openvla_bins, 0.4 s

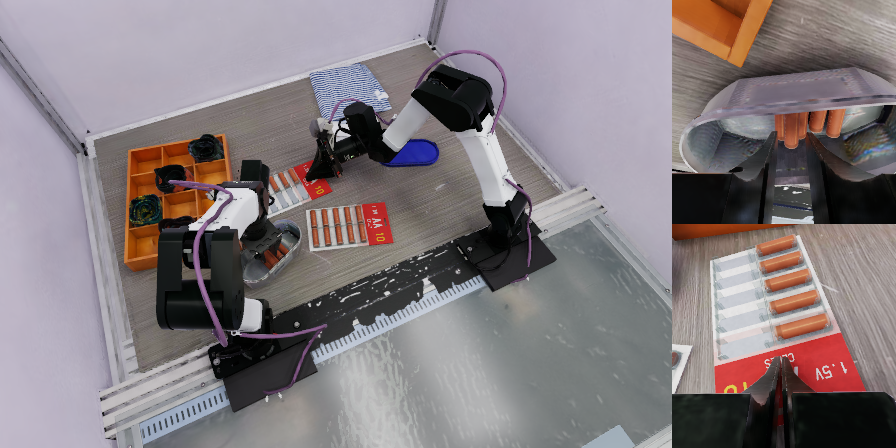R -72 -128 1069, -93 37 7, -26 -76 60, 0. L -164 67 929, -15 36 92, 71 -61 35, 23. Camera 873, 0 -51 -86

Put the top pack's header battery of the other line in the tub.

128 129 128 128 128 128 0 128 117 110 152 129 128 63
